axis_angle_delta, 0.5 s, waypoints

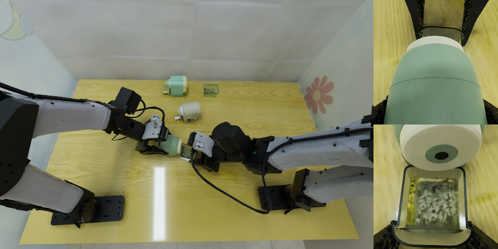R 154 -17 15, 23 67 -71, 95 -32 1, 55. L 186 76 43, -20 -79 -58, -97 25 1, 62. Camera -36 39 609, 46 -5 -89, -6 -100 3

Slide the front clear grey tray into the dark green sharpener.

right position: 0.7 0.8 0.7; rotation: -0.07 0.06 -1.00 1.5; gripper: 4.8
left position: 0.0 0.1 -0.2; rotation: 0.99 -0.05 0.14 0.6; gripper: 5.5
